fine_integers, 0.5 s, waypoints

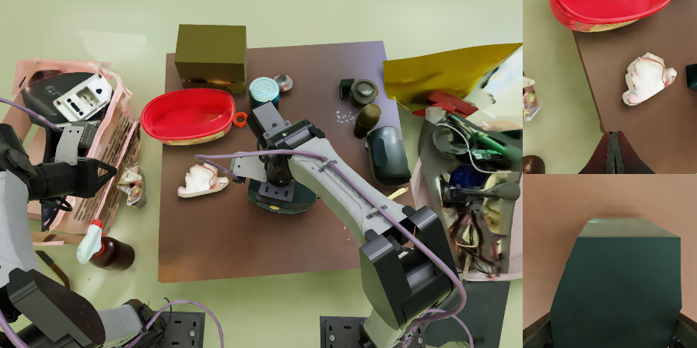R 301 -15 96, 4 13 -99, 99 -17 1, 63. L 295 307 176, 43 -45 -78, -21 -89 40, 0. Camera 51 3 855, 34 1 -94, 3 -100 0
30130,-1491,9552,-23390,-19776,-1693,6329,29459,30744,17559,25951,-1431,6685,0

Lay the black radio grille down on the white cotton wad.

31385,-178,17001,-22438,-20210,-3668,4500,29468,30731,17573,25949,-1433,6687,26
